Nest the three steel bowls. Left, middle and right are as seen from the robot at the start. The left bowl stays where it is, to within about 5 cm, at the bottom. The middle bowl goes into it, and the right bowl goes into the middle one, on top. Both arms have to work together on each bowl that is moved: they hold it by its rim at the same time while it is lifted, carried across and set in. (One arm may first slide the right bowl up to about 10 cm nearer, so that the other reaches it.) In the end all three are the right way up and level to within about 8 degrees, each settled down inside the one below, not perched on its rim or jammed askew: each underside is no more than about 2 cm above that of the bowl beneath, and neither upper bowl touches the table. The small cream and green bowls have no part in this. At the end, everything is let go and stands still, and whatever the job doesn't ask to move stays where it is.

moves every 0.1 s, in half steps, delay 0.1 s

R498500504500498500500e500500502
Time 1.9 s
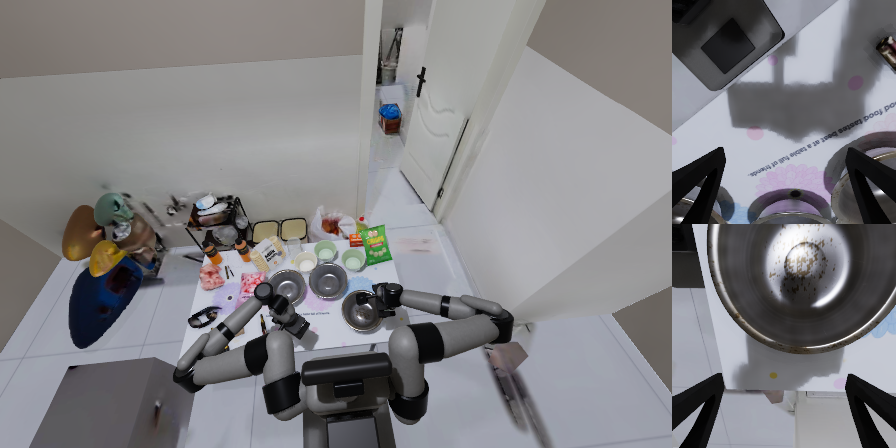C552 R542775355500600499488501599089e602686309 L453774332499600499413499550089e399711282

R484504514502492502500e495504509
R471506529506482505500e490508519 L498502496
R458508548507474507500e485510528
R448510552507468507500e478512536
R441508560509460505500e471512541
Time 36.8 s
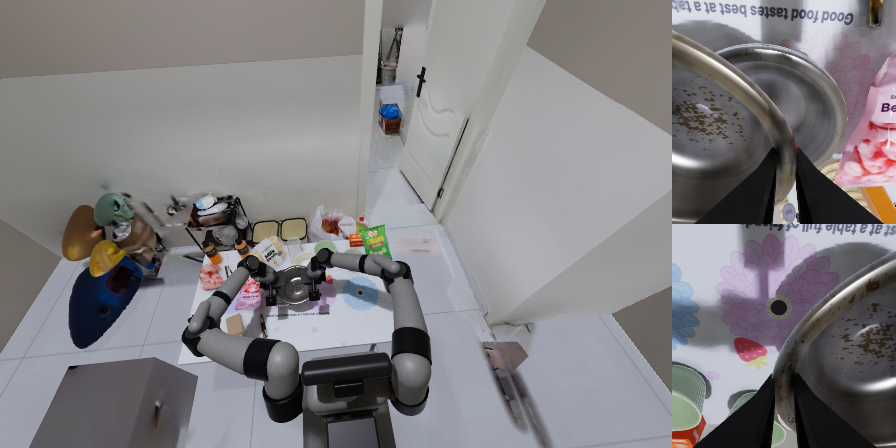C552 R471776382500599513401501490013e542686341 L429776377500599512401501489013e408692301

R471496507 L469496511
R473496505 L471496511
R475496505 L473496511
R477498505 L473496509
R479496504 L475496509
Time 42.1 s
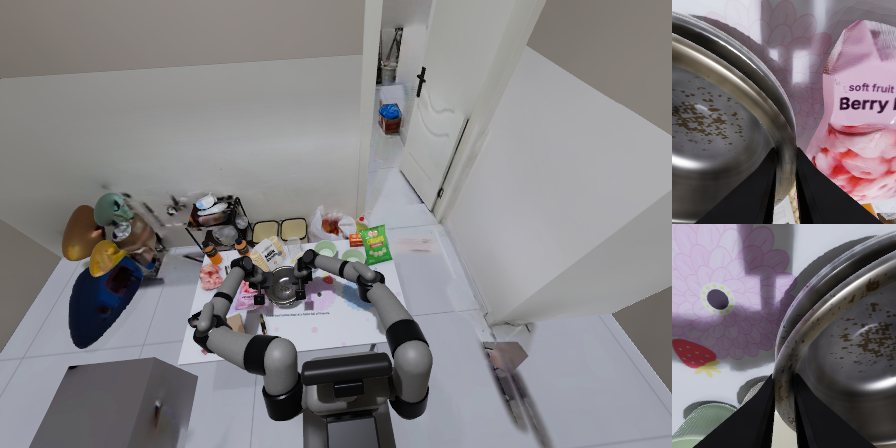C552 R456786387499599512401500490013e525698340 L415786382498599512400499490013e410701305

R498508500 L500510502
R498508500 L500510500
R498510498 L502510500
R498510498 L502510500
R498510500 L502512500
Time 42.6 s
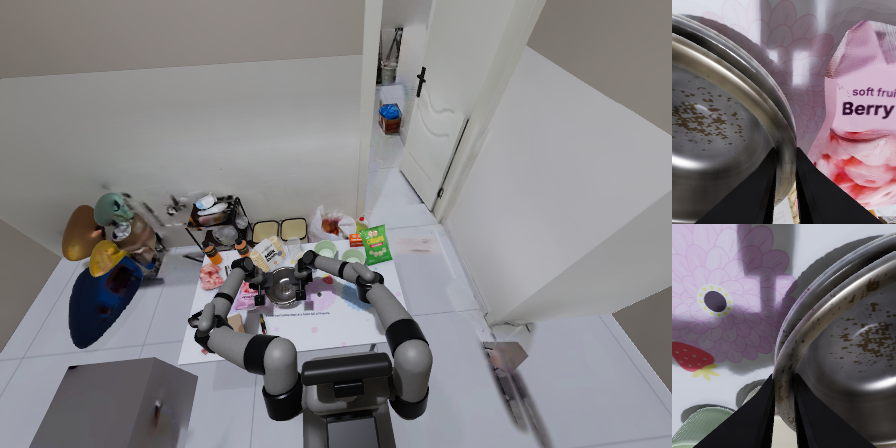C552 R456788387498599512401500490013e524699340 L415788382498599512400499490013e410702305

R498508500 L500510502
R500506500 L502508500
R498502500500500500519 L502504500500498498517
R498502500500500500518 L500502500500498498517
R500502500500500500515 L502504498500498498514
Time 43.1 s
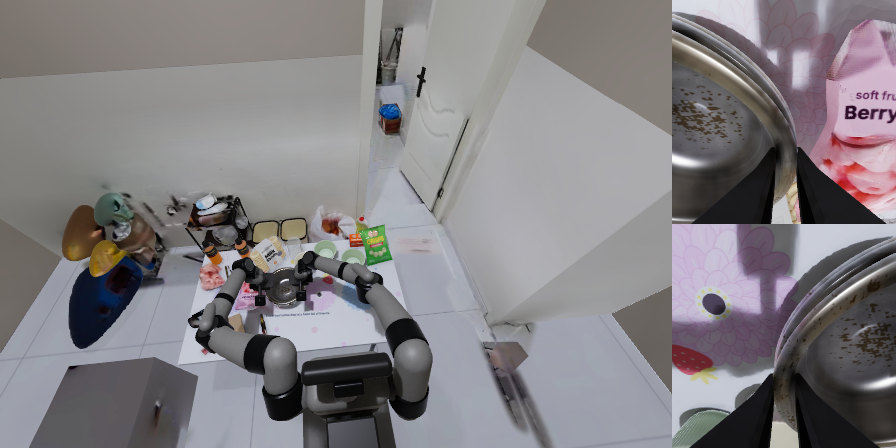C552 R456789386499599511401500488028e524699340 L413789382496599512401497489027e410703306

R504504504 L512502497499500494500
R503502506 L512500499
R502502504 L508502499
L506502499
L506500499
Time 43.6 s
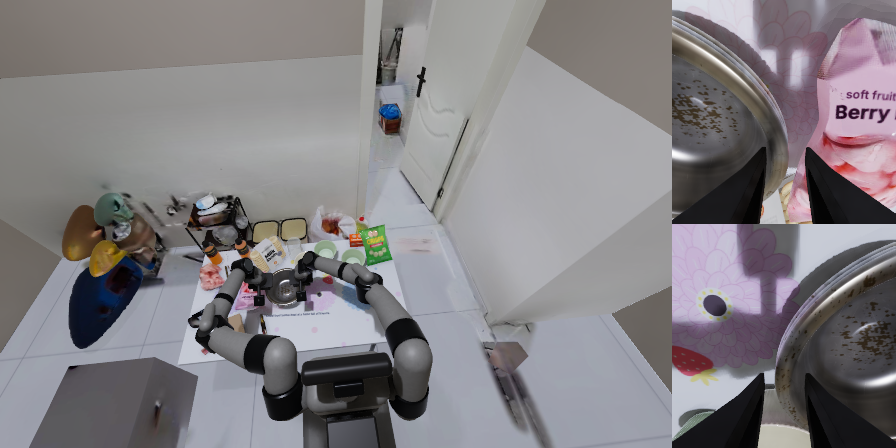C552 R457789387499599512401500489029e524699340 L413789382497599512401498489028e410703306

L504500498
L504500498
hold
R500472500 L502474500
R500446500 L502446500
R498414502502500500508 L494414503502500502508
R505400509504502500508 L489396507504500504508
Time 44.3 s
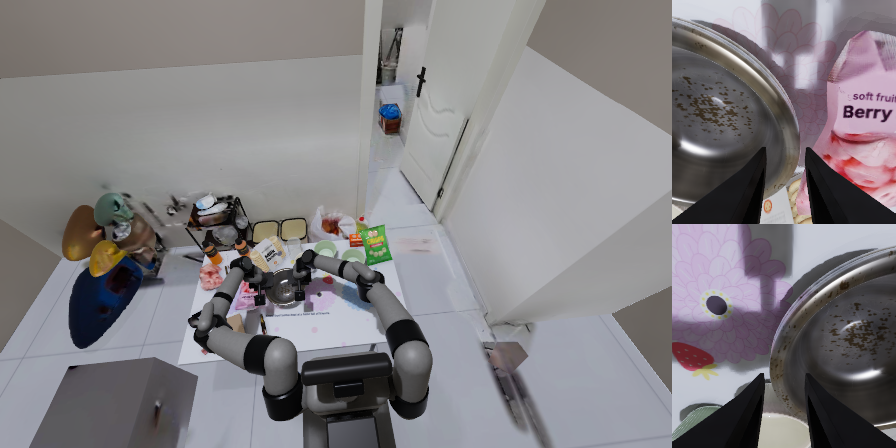C552 R455781385499599511401500488033e526695340 L415782381500599511401502488032e410699305

R505408509502502500508 L489404505504500504508
R507422509 L492422501
R506458505 L494458499
R504486498 L496488498
R504500496 L496504496
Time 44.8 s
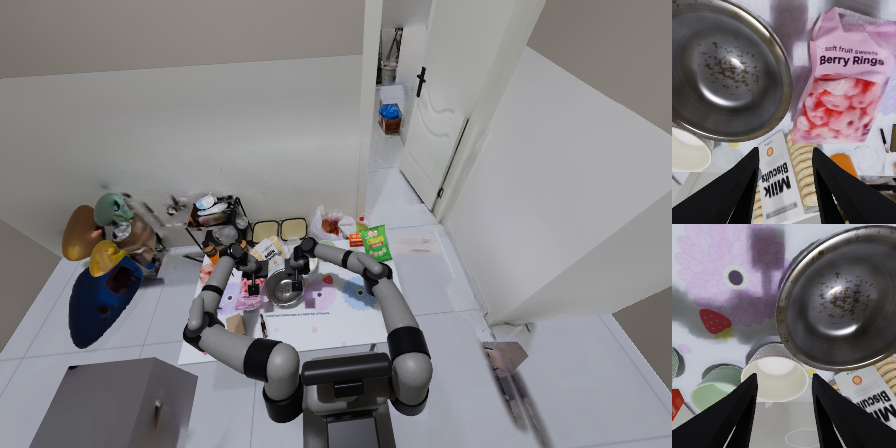C552 R456765387498599513401500489040e529686341 L414765383499599513401501488039e409689303

R502500496 L496502498
L496500498
R502500496 L494500497
hold
hold
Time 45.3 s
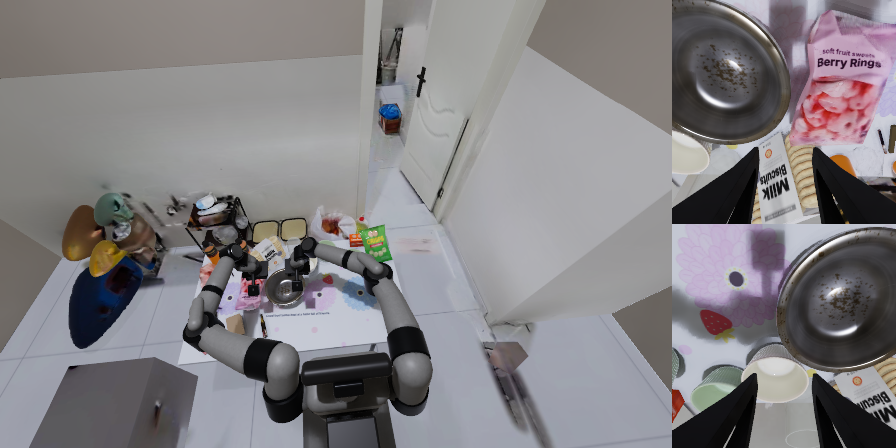C552 R456765387498599512401500489040e529686341 L414765383499599513401500488039e409689303

hold
hold
hold
hold
hold
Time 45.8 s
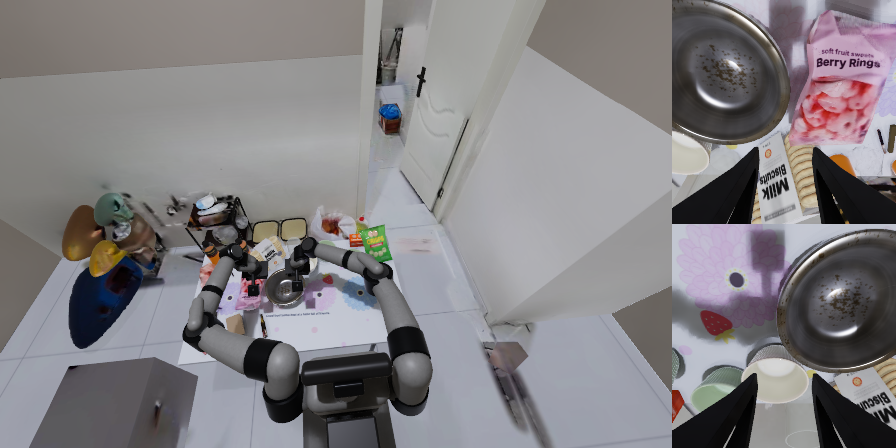C552 R456765387498599512401500489040e529686341 L414765383498599513401500488039e409689303

hold
hold
hold
hold
hold
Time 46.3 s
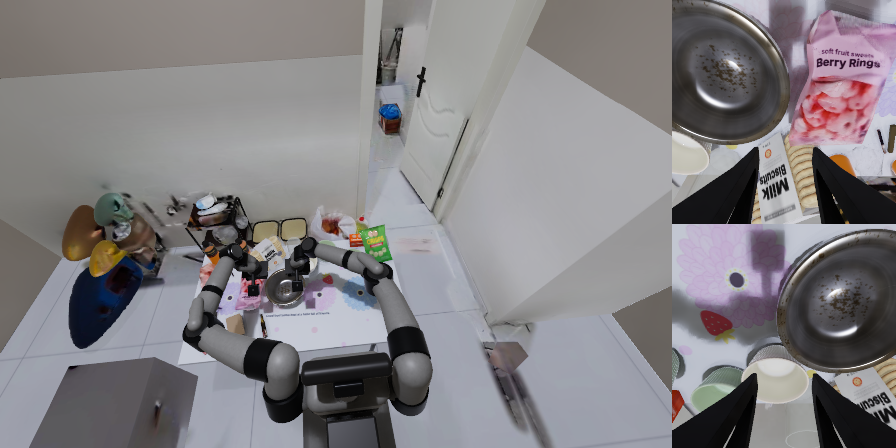C552 R456765387498599512401500489040e529686341 L414765383498599513401500488039e409689303

hold
hold
hold
hold
hold
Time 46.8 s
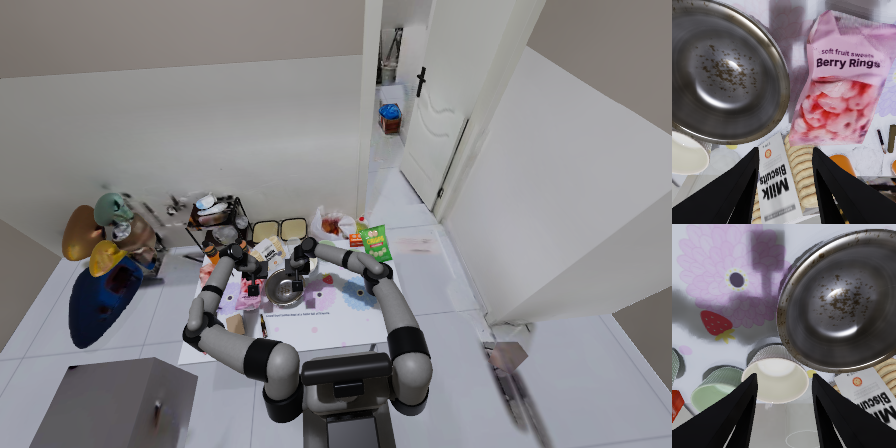C552 R456765387498599512401500489040e529686341 L414765383498599513401500488039e409689303

done
